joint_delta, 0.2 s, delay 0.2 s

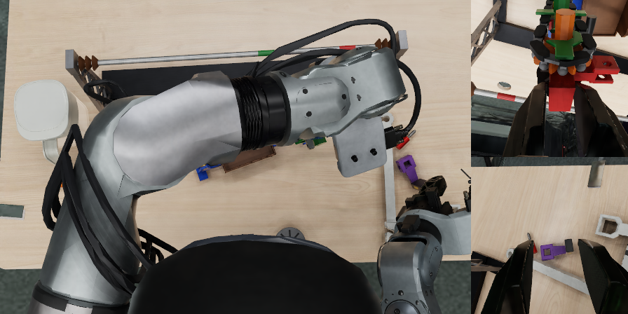R joints 11 -17 18 -21 64 -20 -55, 194 -253 117, 56 -51 -65, -83 -32 -45, 34. L joints -115 7 -99 26 -3 11 -74, 299 -73 231, 26 9 -96, -35 94 -1, 20. Camera 109 20 821, 18 0 -98, 2 -100 0

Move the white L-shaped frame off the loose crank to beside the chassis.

R421592461593439532317501 L500500500500500500500480
